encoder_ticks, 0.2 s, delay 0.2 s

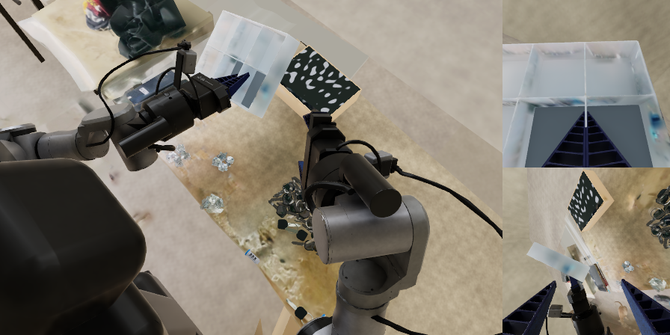R joints -60 -37 4 -111 -71 97 7, 448 -45 293, 42 59 -69, -50 -48 -72, 86. L joints -10 33 -21 -132 -20 51 13, 499 175 207, 99 -8 -11, -2 -88 47, 2. Camera 173 -202 958, 24 26 -94, 74 -67 0
1369,1628,2091,789,1236,3148,2132,86,1930,2429,1807,545,1818,2624,2200,2

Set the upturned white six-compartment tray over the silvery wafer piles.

1366,1589,2121,788,1210,3109,2144,85,1988,2299,1898,554,1912,2536,1995,0
